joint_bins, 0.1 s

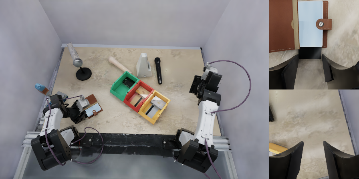R joints -23 56 52 -39 -5 -4, 268 -394 187, 71 -19 -68, -26 -97 0, 49. L joints 25 55 21 -48 38 75, 155 293 18, 37 -50 -78, -80 -60 0, 53. Camera -164 -41 950, 48 1 -88, 2 -100 1

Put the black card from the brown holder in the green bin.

128 128 128 128 128 128 142 129 128 128 128 128 129 103
